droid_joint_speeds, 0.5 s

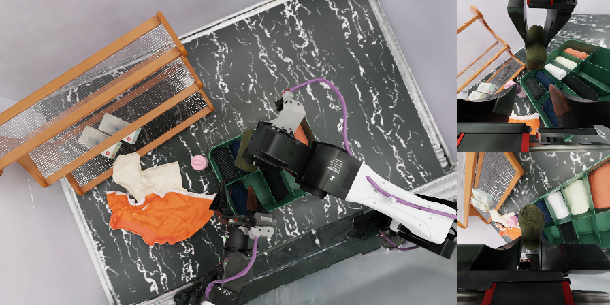R joints 42 116 122 -69 8 74, 347 20 212, 42 20 -88, -46 -79 -40, 32. L joints -48 61 23 29 -17 20, 281 92 174, 86 -49 -14, -51 -78 -37, 77. Camera 349 85 898, 3 -1 -100, -38 -92 0

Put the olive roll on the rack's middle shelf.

[0.01, 0.02, 0.04, -0.03, 0.02, 0.00, 0.72, 0.07, 0.42, 0.22, 0.21, 0.10, 0.03, 0.17]
